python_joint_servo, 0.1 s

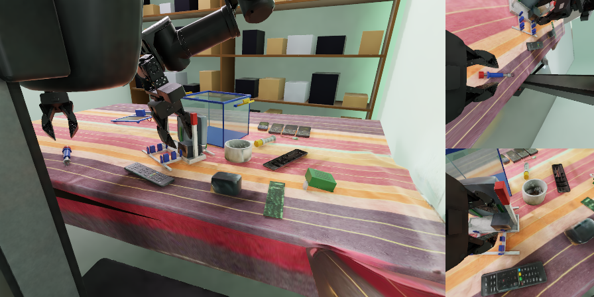R joints 100 -162 -63 -112 47 -38 83, 279 -68 54, 31 -19 -93, -77 52 -37, 55. L joints 76 119 12 -83 15 -56 -34, 165 311 71, -47 -55 -69, -76 65 0, 40. Camera -361 -415 321, 88 28 -38, 31 -95 0
right.servo_j([1.739, -2.830, -1.096, -1.961, 0.820, -0.672, 1.444])
right.gripper.move(0.055)
left.servo_j([1.325, 2.074, 0.206, -1.443, 0.267, -0.981, -0.591])
left.gripper.move(0.040)

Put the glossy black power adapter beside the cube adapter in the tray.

right.servo_j([1.724, -2.827, -1.113, -1.999, 0.778, -0.662, 1.480])
right.gripper.move(0.056)
